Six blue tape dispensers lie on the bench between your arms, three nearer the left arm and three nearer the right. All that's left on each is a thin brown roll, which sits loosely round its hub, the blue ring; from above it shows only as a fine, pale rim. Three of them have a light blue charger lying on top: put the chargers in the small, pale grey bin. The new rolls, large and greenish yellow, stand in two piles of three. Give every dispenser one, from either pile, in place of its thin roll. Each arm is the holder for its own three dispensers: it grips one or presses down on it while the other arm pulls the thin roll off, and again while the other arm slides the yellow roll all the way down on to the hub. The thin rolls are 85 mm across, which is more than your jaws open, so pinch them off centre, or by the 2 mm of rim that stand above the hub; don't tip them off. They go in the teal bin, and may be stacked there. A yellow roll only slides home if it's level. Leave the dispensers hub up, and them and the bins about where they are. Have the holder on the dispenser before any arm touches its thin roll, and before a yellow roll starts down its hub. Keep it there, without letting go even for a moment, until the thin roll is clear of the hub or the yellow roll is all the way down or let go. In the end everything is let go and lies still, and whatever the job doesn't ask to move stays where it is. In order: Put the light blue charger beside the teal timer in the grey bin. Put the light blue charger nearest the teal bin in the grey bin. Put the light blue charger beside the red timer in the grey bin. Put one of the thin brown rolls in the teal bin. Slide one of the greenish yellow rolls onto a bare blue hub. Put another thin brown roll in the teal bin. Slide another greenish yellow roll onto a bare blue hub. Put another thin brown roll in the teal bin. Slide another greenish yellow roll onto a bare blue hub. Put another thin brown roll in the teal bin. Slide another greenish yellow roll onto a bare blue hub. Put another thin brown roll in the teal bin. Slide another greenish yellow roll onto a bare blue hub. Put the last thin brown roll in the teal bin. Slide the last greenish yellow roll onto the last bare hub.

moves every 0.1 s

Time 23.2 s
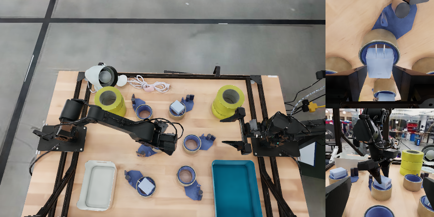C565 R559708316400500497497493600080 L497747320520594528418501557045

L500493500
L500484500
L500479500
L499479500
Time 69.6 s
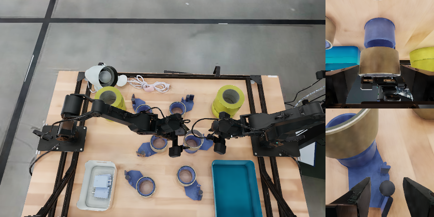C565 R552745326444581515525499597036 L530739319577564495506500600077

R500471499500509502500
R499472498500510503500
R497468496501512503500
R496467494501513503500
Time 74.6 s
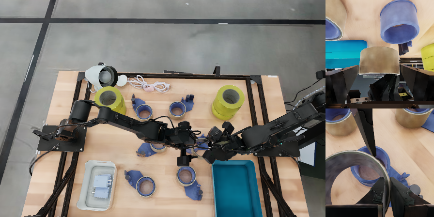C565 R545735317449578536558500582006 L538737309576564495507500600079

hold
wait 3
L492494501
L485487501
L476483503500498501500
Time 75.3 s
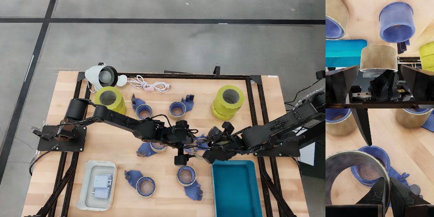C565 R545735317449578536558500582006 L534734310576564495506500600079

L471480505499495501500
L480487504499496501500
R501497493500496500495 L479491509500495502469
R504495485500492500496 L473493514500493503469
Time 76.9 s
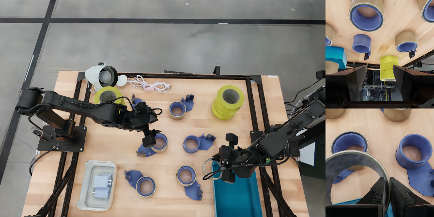C565 R551728293438578511518500598005 L495723329567573517474501597049

R506495475501487500496 L467497519500492503500
R504497484500491500496 L480498512500495501500
R504498485500491500496 L480498512500495501500
R505496479500489500496 L473498516499493502500
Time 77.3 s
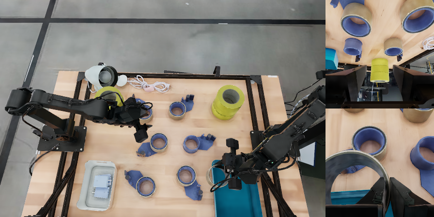C565 R553727285437578503504499600005 L485722335563574523466500594049

R507496474500487500496 L467497520499492503500
R504497484500492501496 L480499512499495502500
R504499484500492500496 L480500511499495502500
R506500479500489500496 L473499515499493502500
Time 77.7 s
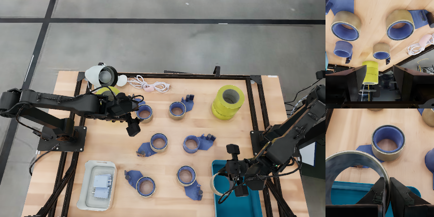C565 R555726277437577494490499599005 L475721341559576527458501591049

R507498473500486500496 L467498519499492503500
R504499484500492500496 L480499511499495502500
R504501485500492500496 L479499512499495501500
R505502480500489500496 L473499515498493501500
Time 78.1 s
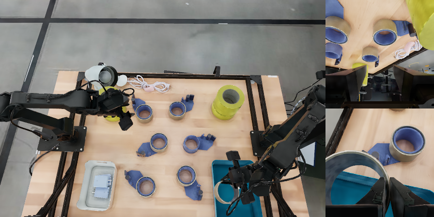C565 R557726269438577485476499597005 L465720346554578531449501586049

R506502474500487501496 L466500519499492503500
R504501484500492501496 L479500511499495502500
R504505484500491500496 L480503511499495502500
R505509479500488500496 L474505515499494502500
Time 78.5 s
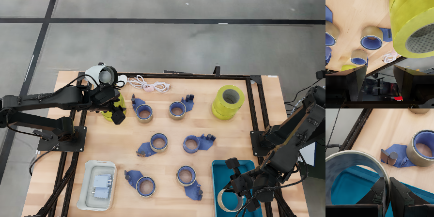C565 R560727261441577476462499593005 L455720352549580534442501581049

R506510477501487500496 L472505516499493502500
R506519479501484500496 L480510510499495501500
R506528480500482501496 L487515507499495501500
R504521488500487500496 L493511504499497501500
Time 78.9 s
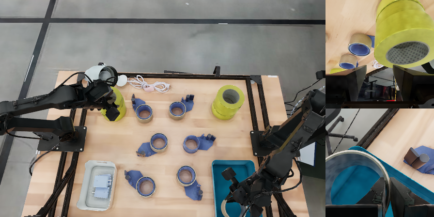C565 R563735253447577464443499582005 L448725356545582537436500577049

R502519495500493500496 L497504502
R499521498500495501496
R500519499500496500496
R500516499
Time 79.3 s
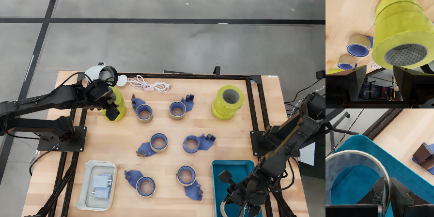C565 R563743252450577461437499578005 L447725356544582537435501576049

R500515499
R501517500
R500511500
R500509500
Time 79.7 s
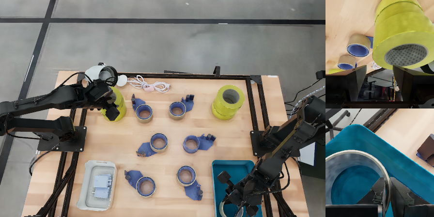C565 R563748252450577460437499578005 L447725356544582537435501576049

R500508500
R500508501
R500506500
R501506500
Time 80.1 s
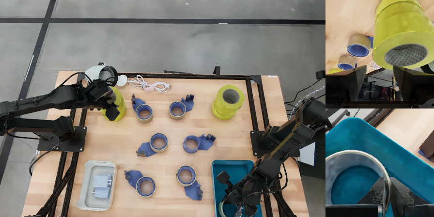C565 R563750252450577460437499578005 L447725356544582537436501576049

R500506500
R500505500
R500505500
R500503500
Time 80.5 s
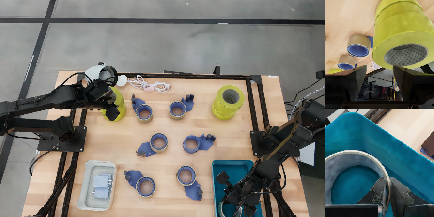C565 R563752252450577460437499578005 L447725356544582537436501576049

hold
hold
hold
R501501500501500500517 L501507500
R500500500500500500517 L502514500
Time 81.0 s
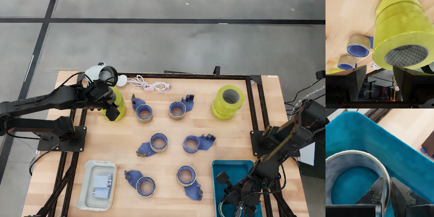C565 R563752252450577461437499578013 L448726356545582537436501577049

R500499500500500500514 L501519500
L500519500
R500490500 L500511499
R499479499 L500504500
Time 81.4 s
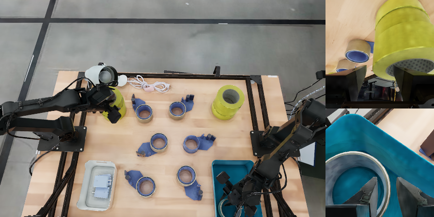C565 R563750252450577461437499578021 L448732356545582537436501577049

R500472500 L499501500500500500460
R501470500 L499501500500500500460
R500473507500504500515 L500501500500500500464
R499477513500507500515 L500501499500500500475
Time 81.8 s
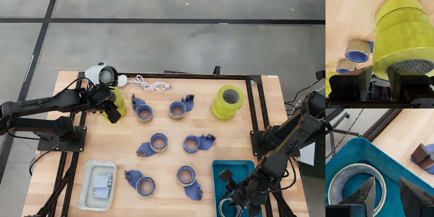C565 R563739253449577462440499580030 L448732356545582537436501577026

R497486526501510499510 L500500500500500500474
R496492534501512499500 L500501500500500500474
R496497534501512499500
R496499533500511499500
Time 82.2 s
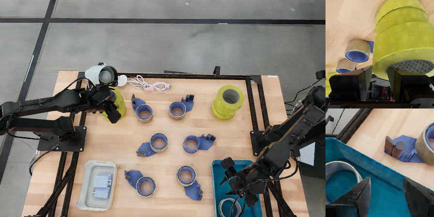C565 R561736265444578471453499588036 L448732356545581537436501577026

R496501536500511499500
R496503538500512499500
R498501523500508499500
R497502524501508499500 L499497499
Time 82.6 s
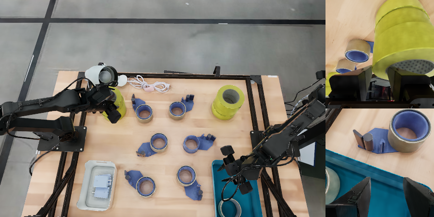C565 R559736278442579479466499594036 L448732356545582537436501577026

R496502530501510499500 L499493500
R496503539500513499500 L500488500
R498501524500508500500 L501491501
R498503524500507499500 L502490501
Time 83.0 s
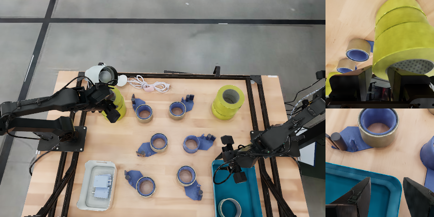C565 R557737290440579488479499598036 L447730356544582536436501577026

R497503530500509499500 L502489501
R496504538501512499500 L502487501
R498503523501508499500 L501490501
R498503524500508499500 L501494501
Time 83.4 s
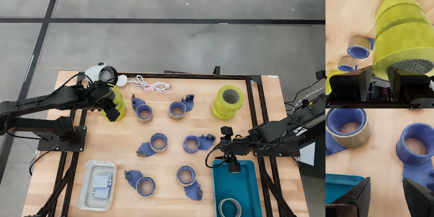C565 R555738302440580496493499600036 L447727356544582536436501577026

R497503530500509499500 L501497501
R496505538500512499500 L501497501
R497503523500507499500 L501497501
R498504521500507500500 L501498501
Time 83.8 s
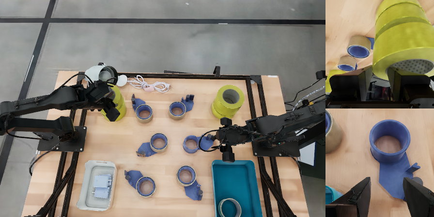C565 R554739313441581504506500600036 L448726356544582536436501577026

R498506522500507499500
R498507524500508499500
R498505517500506499500
R499505514500505499500
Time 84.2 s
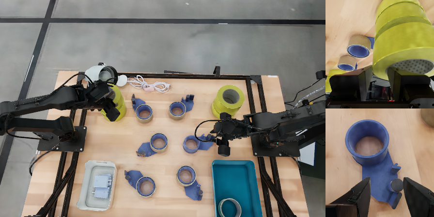C565 R553742322442581509516500599036 L448726356544582537436501577026

R499502508
R500504505500502500500
R500506504
R500507504500502500500
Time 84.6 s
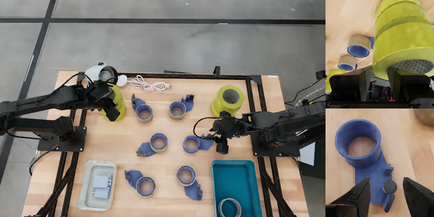C565 R552743324443581511519500598036 L448726356545582537436501577026

R500506504500503500500
R500505503
R500505503500502499500
R500505503
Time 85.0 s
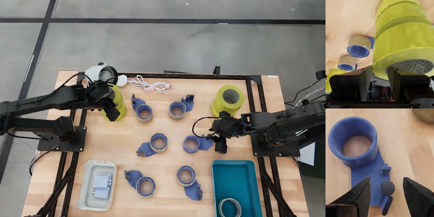C565 R552745325443581513521499598036 L448726356545582537436501577026

R500504503500502500500
R500502502
hold
hold
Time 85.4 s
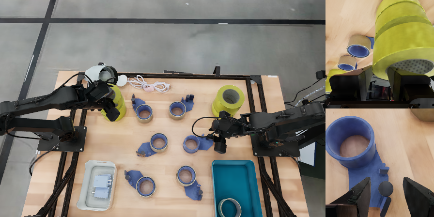C565 R552746326444581514523499597036 L448726356545582537436501577026

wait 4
R500509500500499499500 L509499494500502500490
R500516500 L519498489500505500490
R501518500 L528497484500507500490
R500516500 L531499483500507500490
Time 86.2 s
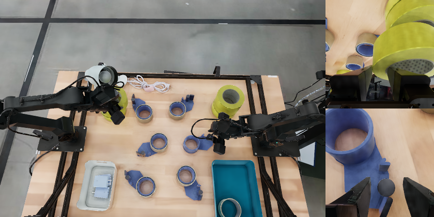C565 R552752326444582514522499598036 L456725351547582533441500581026

R500514500 L530499483500507500490
R500507500 L530500483500507500490
L531501482500507500490
L530501483500507499490
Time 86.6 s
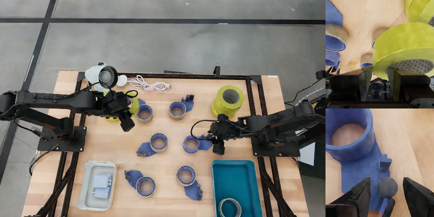C565 R552754326444582514522499598036 L468726344550582528450501586026

R500500500500500500464 L530502483500507500490
R500500500500500500464 L532502483500507500490
R500500500500500500476 L530502483500508500490
R500500500500500500482 L530502483500508500490
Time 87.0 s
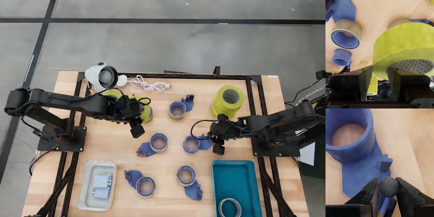C565 R552754326444582513522499598019 L480727338552582523458501591026

R500500500500500500482 L532503482500508500490
R500500500500500500482 L530503482500507500490
L530502483500507500490
L531503482500508500490
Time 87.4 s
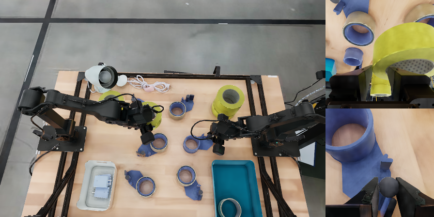C565 R552754326444582513522499598019 L492729331554583518468501595026

L530503482500508500490
L530503482500507499490
L532503482500507500490
L530502483501507500490
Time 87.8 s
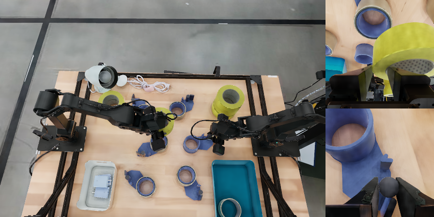C565 R552754326444582513522499598019 L504731324555583512477501597026

L530502483501508500490
L531504483500508500490
L530503482500508499490
L530503483500508499490
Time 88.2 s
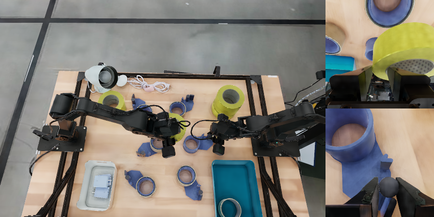C565 R552754326444582513522499598019 L516733318556583507488500599026

L531504481500508500490
L530504483500507500490
L526506484500506500490
L523506487500506500490
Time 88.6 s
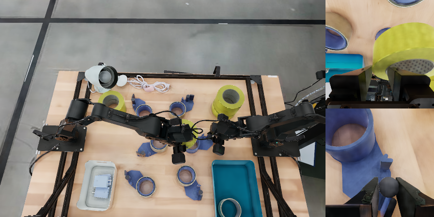C565 R552754326444582513522499598019 L528735311556583501497501600026

L520504489501505500490
L516503491500504500490
L513502493500503499490
L506501496
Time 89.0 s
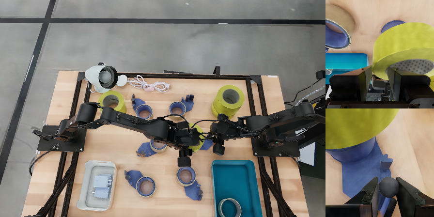C565 R552754326444582513522499598019 L533737308556583499502500600026

L504503497500502500490
L504504497
L505504497500502500490
L504503497
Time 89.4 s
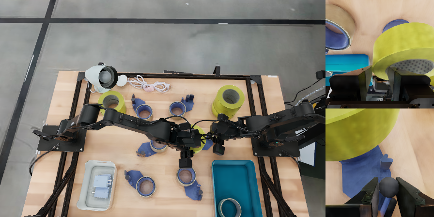C565 R552754326444582513522499598019 L535739307555583498504500600026

L504502498500502499490
L503502498
L503503498
L502503499501501500490
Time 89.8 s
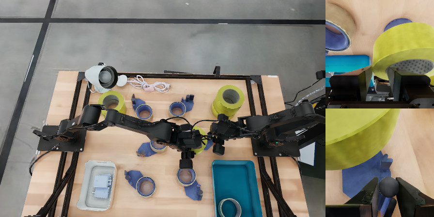C565 R552754326444582513522499598019 L536741307556583497505500600026

L502501498
hold
L501498500
L500498500
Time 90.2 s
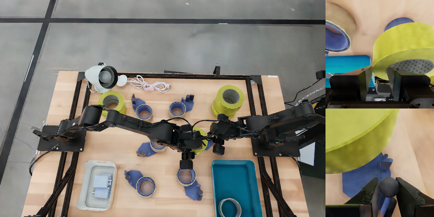C565 R552754326444582513522499598019 L536741306556583497506500600026

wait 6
L499502500
L500502500
L499508501
L500513501
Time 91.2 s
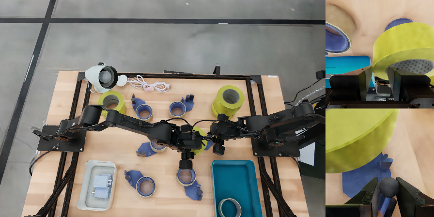C565 R552754326444582513522499598019 L536743306556583497506500600026

L500510500
L500509500
L500510500
L500510500
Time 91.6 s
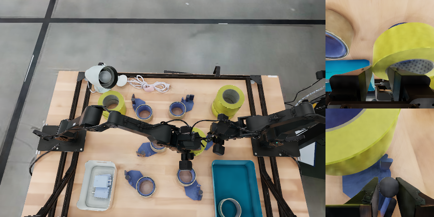C565 R552754326444582513522499598019 L536746306556583497506500600026

L499507500
L499506501
L500506500
L500507500
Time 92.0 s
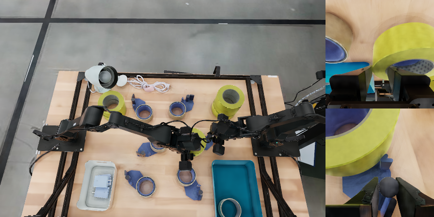C565 R552754326444582513522499598019 L536748306556583497506500600026

L500507500
L500506500
L500505501
L499504500
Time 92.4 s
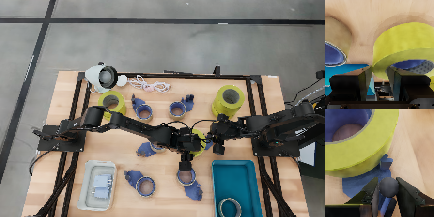C565 R552754326444582513522499598019 L536750306556583497506500600026

hold
hold
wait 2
L500501501500501500514
L500500501500501500511
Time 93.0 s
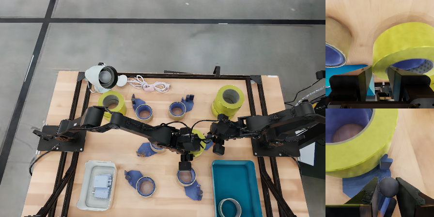C565 R552754326444582513522499598019 L536750307557582497507499600031

L499501501500500500509
hold
L500502500
hold
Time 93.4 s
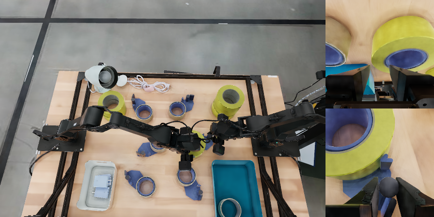C565 R552754326444582513522499598019 L536750307557582497507499600036

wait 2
R500500500500500500518
R500500500500500500518
R500500499500500500516
hold
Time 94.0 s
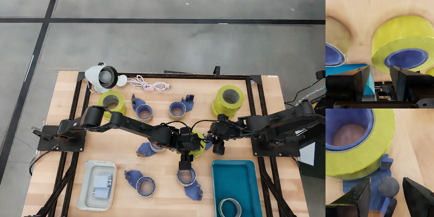C565 R552754326444582513522499598035 L536750307557582497507499600036

hold
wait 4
R500490500
R500480501
R499471498500499500500
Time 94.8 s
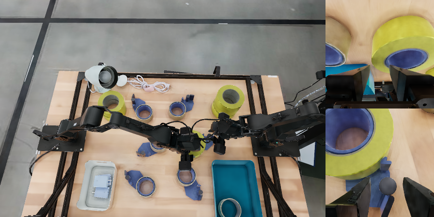C565 R552749326444582513522499598036 L536750307557582497507499600036

R498467495
R496470482499498500464 L499491499
R493474470499497501464 L499481500500501499500
R492483464499497501476 L494479494499503497540
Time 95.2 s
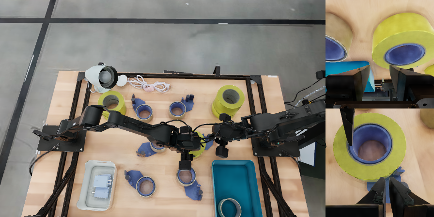C565 R551739318444582511518500598003 L536746307557582496508499600042

R492490464 L490482489499504495540
R492495464499498500500 L486487486499505495531
R491497465499497500500 L481491481499506494512
R492499466 L477495476499508492500
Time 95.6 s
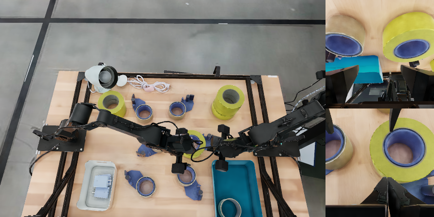C565 R547737304444582509515500599000 L530741300563577490515500599079

R492499466500498500500 L474498473498508492500
R494499477 L483497482499505495500
R494500477500498501500 L485502485499505495500
R492501470 L482509482498506494500
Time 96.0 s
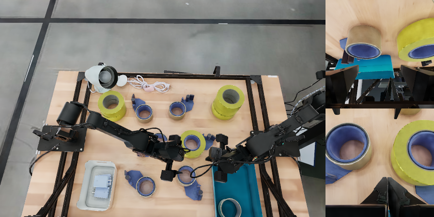C565 R545737293443582508513499599000 L522742292568571483524500597079

R491501464499498501500 L479511479498507493500
R491502464499498500500 L485513485498506494500
R491503464499497500500 L492516492499505495500
R492503464 L496518496499504496500
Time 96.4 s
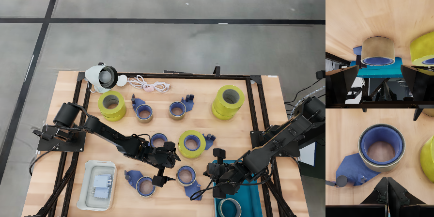C565 R542738278443582505509500600000 L517748287572565476531500595079

R493504468500498500500 L498510497499503498500
R493505473 L499503499
R495506480
R496504483500499500500
